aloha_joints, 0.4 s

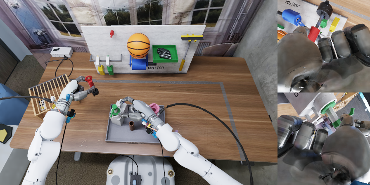R joints -48 -39 -45 -119 -4 -13 -6, 475 99 168, 6 86 -50, -100 7 0, 47, tips -61 -131 236, -57 -187 238, -27 -138 139, -6 -140 136, 14 -147 129. L joints 69 30 -7 -129 14 31 -16, 573 244 231, 49 -62 -62, 77 63 -3, 20, tips -58 141 236, -58 171 237, -27 136 142, -7 138 139, 12 145 130. Camera 152 3 853, 52 1 -85, 2 -100 -1
[1.210, 0.527, -0.114, -2.256, 0.240, 0.544, -0.286, 0.21, -0.058, 0.141, 0.236, -0.058, 0.171, 0.237, -0.027, 0.136, 0.142, -0.007, 0.138, 0.139, 0.012, 0.145, 0.130, -0.838, -0.684, -0.784, -2.071, -0.065, -0.232, -0.100, 0.49, -0.061, -0.131, 0.236, -0.057, -0.187, 0.238, -0.027, -0.138, 0.139, -0.006, -0.140, 0.136, 0.014, -0.147, 0.129]

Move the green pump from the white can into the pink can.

[1.210, 0.527, -0.114, -2.256, 0.240, 0.544, -0.286, 0.00, -0.058, 0.141, 0.236, -0.058, 0.171, 0.237, -0.027, 0.136, 0.142, -0.007, 0.138, 0.139, 0.012, 0.145, 0.130, -0.792, -0.583, -0.858, -1.959, -0.115, -0.222, -0.123, 0.51, -0.061, -0.132, 0.236, -0.057, -0.187, 0.238, -0.027, -0.138, 0.139, -0.006, -0.140, 0.136, 0.014, -0.147, 0.129]
